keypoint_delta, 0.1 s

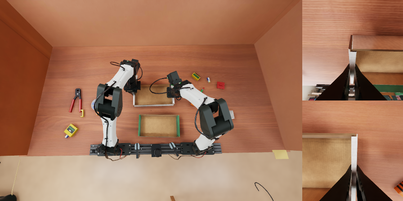R 144 853 313, -1 97 23, 100 1 3, 8. L -118 845 312, 0 97 -26, 100 0 3, 8. Camera 878, 0 95 30, 100 0 0

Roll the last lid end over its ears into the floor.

R501507497486500497513501496 L500500500492500499509500500
